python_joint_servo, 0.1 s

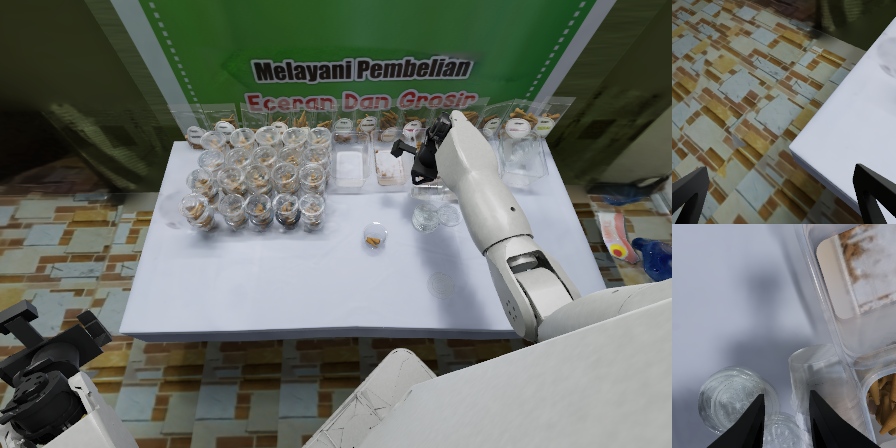R joints -4 -17 -30 77 66 -30 83, 458 -576 125, 15 8 -99, 45 -89 0, 27. L joints -3 11 0 -109 1 54 1, 603 281 308, 79 6 -61, -3 -99 -14, 89. Torso joints -532. Base. Head -43 60. Camera 183 3 912, 36 -33 -87, -68 -73 -1
right.servo_j([-0.063, -0.290, -0.532, 1.345, 1.151, -0.519, 1.447])
right.gripper.move(0.027)
left.servo_j([-0.052, 0.186, -0.003, -1.905, 0.026, 0.939, 0.018])
left.gripper.move(0.089)
torso.move(-0.532)
base.move(0.000, 0.000, 0.000)
head.move(-0.752, 1.052)

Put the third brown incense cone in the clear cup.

right.servo_j([-0.093, -0.323, -0.537, 1.266, 1.131, -0.467, 1.436])
head.move(-0.751, 1.053)
